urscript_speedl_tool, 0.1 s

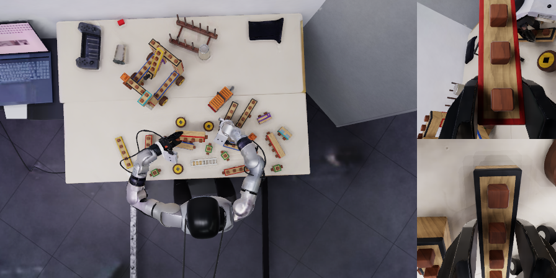R 84 1474 142, -2 97 23, -90 -11 42, 31. L -114 1292 72, 81 30 51, 5 82 -57, 31. Camera 1505, 0 100 5, 100 0 0

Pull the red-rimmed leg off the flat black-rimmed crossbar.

speedl(in_tool([-0.002, 0.002, 0.007, -0.02, 0.01, 0.00]), a=5) # right
rq_move(255) # right
speedl(in_tool([0.000, 0.000, 0.000, 0.00, 0.00, 0.00]), a=5) # left
rq_move(255) # left
